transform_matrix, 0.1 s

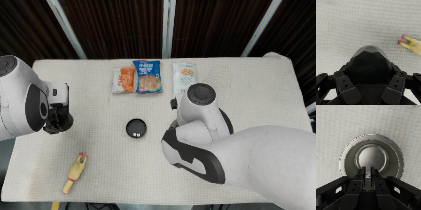R 469 -49 64, -1 0 -100, 33 -94 -1, 10. L 449 395 138, -1 0 -100, -97 -26 1, 67. Camera 216 33 883, 40 3 -92, 11 -99 1
right matrix: 0.943 0.334 -0.010 0.469 0.334 -0.943 0.005 -0.049 -0.007 -0.008 -1.000 0.064; gripper: 0.010
left matrix: 0.261 -0.965 -0.007 0.449 -0.965 -0.261 -0.003 0.395 0.001 0.008 -1.000 0.138; gripper: 0.067

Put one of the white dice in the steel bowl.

right matrix: 0.947 0.320 0.001 0.472 0.320 -0.947 -0.001 -0.050 0.000 0.001 -1.000 0.044; gripper: 0.000
left gripper: 0.053
